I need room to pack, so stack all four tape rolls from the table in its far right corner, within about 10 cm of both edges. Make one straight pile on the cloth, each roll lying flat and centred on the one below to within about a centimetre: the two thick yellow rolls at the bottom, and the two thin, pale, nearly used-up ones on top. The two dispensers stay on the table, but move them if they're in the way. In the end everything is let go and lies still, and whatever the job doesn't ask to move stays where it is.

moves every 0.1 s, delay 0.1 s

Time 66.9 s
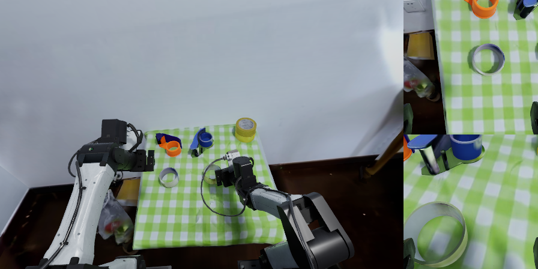C546 R518685373478554581596496529095 L439641355502588547600499497097

R478505488509494502500 L473479481492494504500
R482504492508497502500 L476481482492495504500
R488503498506499501500 L484486485494497503500
R492506500504501501500 L486488486496499503500
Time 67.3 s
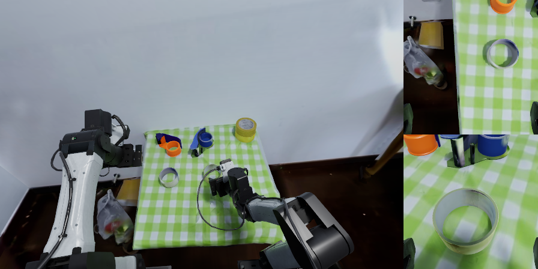C546 R511688367470549582593495537095 L431635353497591541600501505097

R495507502503501501500 L487488487498500502500
R496510502 L487486489
R497510501 L490487492
R497506501 L494488493
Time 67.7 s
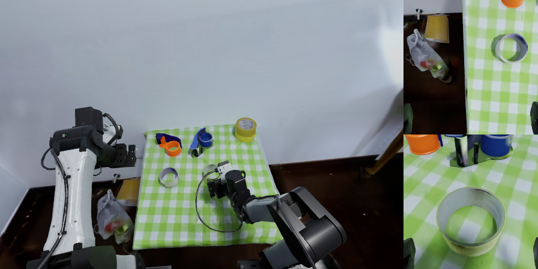C546 R510690367470547583593494537095 L426633350495592538600503507097

R497503500 L495488493
R498503500 L494487494
R499504499 L494486494
R499505499 L496488494
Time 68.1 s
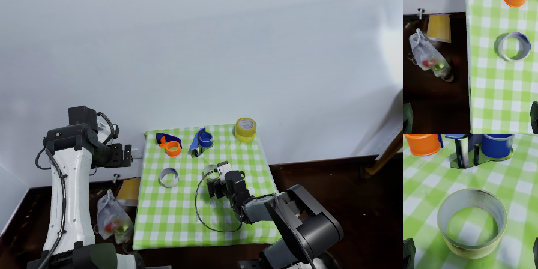C546 R509690368470546584593493537095 L424632350495593538600503506097

R499505499 L498490495
R499505499 L500492495
R500502500 L500492496
L500491497
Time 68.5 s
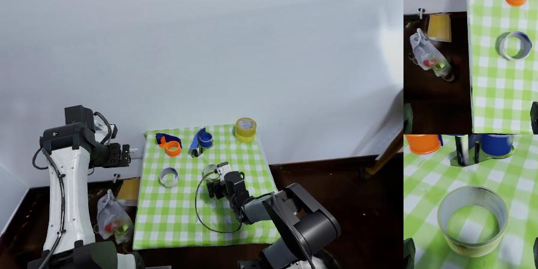C546 R509691368470546583593494536095 L423631349495593537600503506097

L500491497
L500493497
L501496497
L501498498
